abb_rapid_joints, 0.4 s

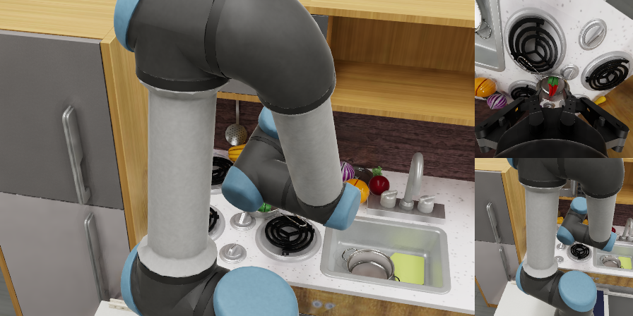R joints -198 -82 147 -175 -75 144, 446 62 79, 40 15 -91, -34 94 0, 47. Camera -555 -90 925, 78 17 -60, 21 -98 0
MoveAbsJ [-198.2,-81.8,146.6,-174.9,-74.9,144.4], vmax, fine, tool0;
g_MoveTo 47.0;

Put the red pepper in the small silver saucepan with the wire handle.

MoveAbsJ [-199.6,-88.8,147.6,-168.6,-74.4,143.0], vmax, fine, tool0;
g_MoveTo 85.0;
